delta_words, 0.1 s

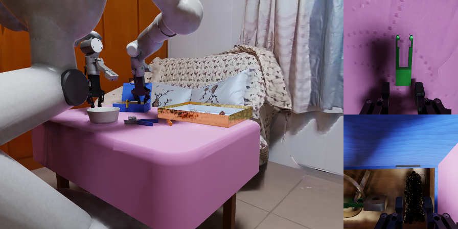R -144 136 1122, 5 95 30, 97 3 -25, 23. L -337 140 1036, 3 100 -3, -57 0 -82, 28. Camera 180, 0 17 98, 100 1 0

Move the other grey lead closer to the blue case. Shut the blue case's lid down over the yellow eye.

R right 1 up 32 away 1 ccw 1 open 2 L tipaway 0 close 3
